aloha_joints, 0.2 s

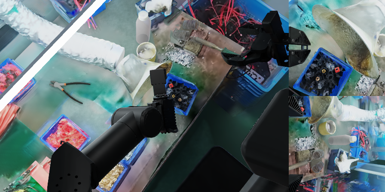R joints 51 -30 -42 -154 -57 50 -6, 342 -334 237, 80 13 -58, 16 -99 0, 108. L joints -85 24 -113 -108 123 25 50, 379 -48 102, 30 -27 -92, -64 -77 2, 12. Camera 176 227 1117, 24 -25 -94, -72 -69 0
[-1.488, 0.411, -1.967, -1.877, 2.141, 0.428, 0.867, 0.11, 0.893, -0.531, -0.741, -2.690, -0.999, 0.873, -0.108, 1.00]

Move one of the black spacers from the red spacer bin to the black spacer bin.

[-1.457, 0.252, -1.966, -1.823, 2.103, 0.410, 0.875, 0.00, 0.893, -0.531, -0.741, -2.690, -0.999, 0.873, -0.108, 1.00]
